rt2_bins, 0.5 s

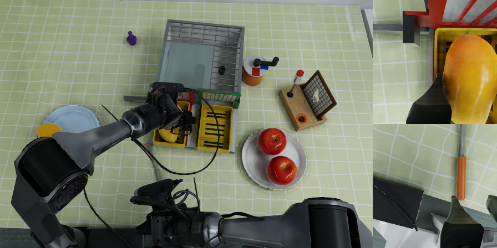R 62 47 79, 16 6 -98, 33 -94 0, 42. L 331 58 56, 30 -1 -95, -7 -100 -1, 68. Camera -6 0 850, 38 2 -92, 4 -100 0

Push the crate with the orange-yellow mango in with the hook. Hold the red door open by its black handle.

0 128 128 128 128 128 128 150 124 139 175 126 119 128 82
